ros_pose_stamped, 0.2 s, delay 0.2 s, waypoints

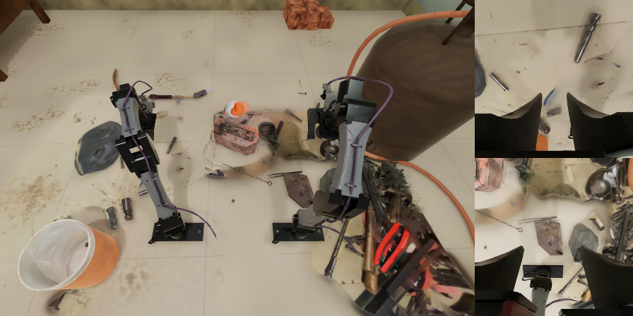R 276 -296 309, 50 0 -86, 2 -100 1, 87. L 395 414 131, 17 -2 -99, -3 -100 1, 38. Camera -193 19 944, 51 -1 -86, 0 -100 2
right_pose: {position: {x: 0.2755, y: -0.2962, z: 0.3094}, orientation: {x: 0.966, y: 0.009, z: 0.260, w: 0.001}}
right_gripper: {position: 0.0870}
left_pose: {position: {x: 0.3952, y: 0.4143, z: 0.1310}, orientation: {x: 0.996, y: -0.016, z: 0.084, w: 0.008}}
left_gripper: {position: 0.0379}

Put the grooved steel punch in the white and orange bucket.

right_pose: {position: {x: 0.2755, y: -0.2961, z: 0.3095}, orientation: {x: 0.966, y: 0.009, z: 0.260, w: 0.001}}
left_pose: {position: {x: 0.4350, y: 0.3492, z: 0.0910}, orientation: {x: 0.993, y: -0.088, z: 0.081, w: 0.010}}
left_gripper: {position: 0.0413}
